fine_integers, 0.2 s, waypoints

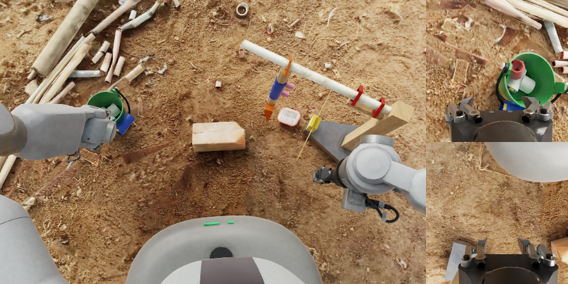R 290 -275 304, 7 -1 -100, 21 98 0, 54. L 489 370 136, 25 18 -95, 94 -28 19, 85. Camera 148 25 1255, 26 0 -97, -2 -100 0
28974,-27475,30356,3182,30571,-94,5391,48948,37035,13592,24647,18815,4874,8474

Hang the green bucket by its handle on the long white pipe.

28987,-27414,30379,3181,30567,-68,5524,48727,37118,13587,24637,18855,4834,9606
